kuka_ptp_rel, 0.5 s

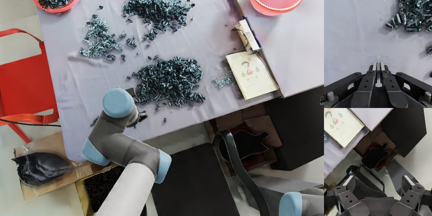R joints -203 -117 117 -89 -91 19, 320 -391 301, -3 -1 -100, -66 -75 2, 85. L joints -220 -70 116 -136 -90 -43, 482 170 40, 0 0 -100, 5 -100 0, 5. Camera 316 99 834, 23 -6 -97, -26 -96 0

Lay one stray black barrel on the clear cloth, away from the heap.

L: PTP_REL {A1 0.03, A2 1.31, A3 0.44, A4 -1.77, A5 0.00, A6 0.02}
L: GRIP(0.1)
